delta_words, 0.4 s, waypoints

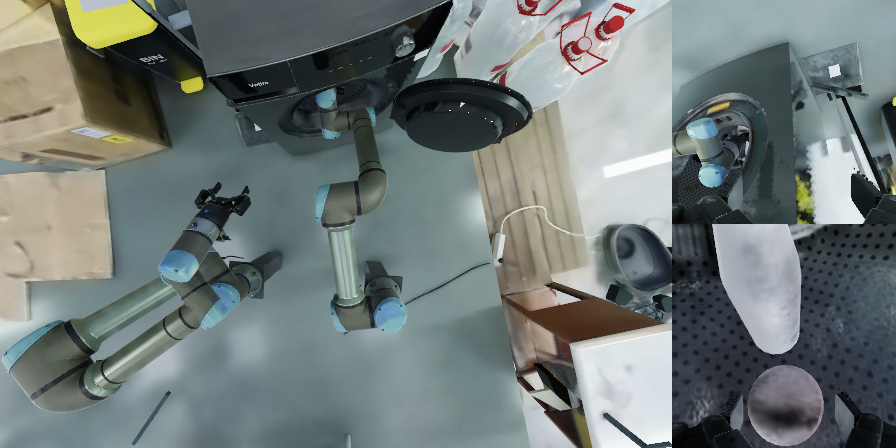R -92 1180 561, 0 86 50, 100 0 0, 76. L -368 747 64, 12 71 70, -99 0 16, 87. Camera 1426, -5 100 -7, 100 5 0

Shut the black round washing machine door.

R right 23 up 120 near 78 tipaway 15 ccw 2 L right 0 tipaway 0 open 1
